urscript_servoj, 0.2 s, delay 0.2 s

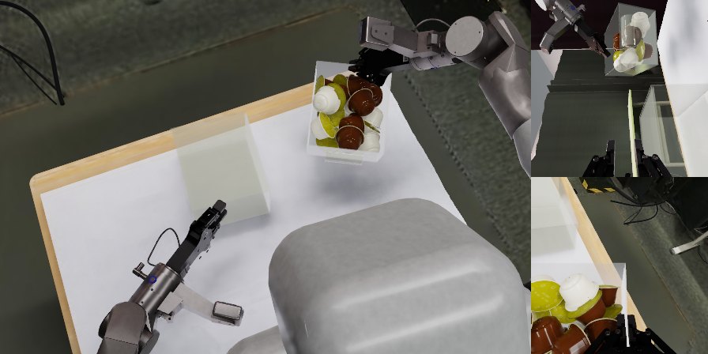R joints 33 46 -26 -66 3 5 56, 579 -309 204, 53 51 -68, 83 -46 30, 2. L joints 0 28 34 -77 79 -26 31, 409 29 160, 57 -82 0, 0 0 -100, 22. Camera -42 119 1208, 41 -16 -90, -37 -93 0
servoj([0.5843, 0.8037, -0.4600, -1.1538, 0.0515, 0.0909, 0.9755]) # right
rq_move(246) # right
servoj([-0.0064, 0.4853, 0.5987, -1.3509, 1.3862, -0.4504, 0.5347]) # left
rq_move(174) # left

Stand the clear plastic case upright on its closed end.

servoj([0.5854, 0.8043, -0.4562, -1.1561, 0.0534, 0.0915, 0.9734]) # right
rq_move(255) # right
servoj([-0.0249, 0.4640, 0.6153, -1.2940, 1.4066, -0.4459, 0.5680]) # left
rq_move(173) # left
